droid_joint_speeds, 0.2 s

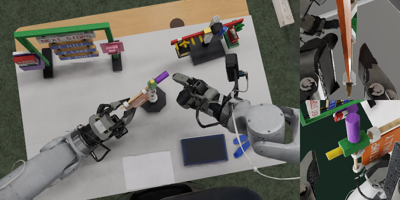R joints -11 -23 -11 -129 85 7 -23, 405 -79 271, 63 61 -48, -46 -21 -86, 66. L joints 37 -50 15 -74 -139 5 -66, 388 55 206, 41 -87 27, 90 43 2, 18. Camera 225 27 1186, 17 -3 -99, -17 -98 0

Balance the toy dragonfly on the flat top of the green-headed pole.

[0.00, 0.00, 0.00, 0.00, 0.00, 0.00, 0.00, 0.45, 0.02, 0.07, 0.03, 0.00, 0.03, 0.02, -0.08, 0.83]
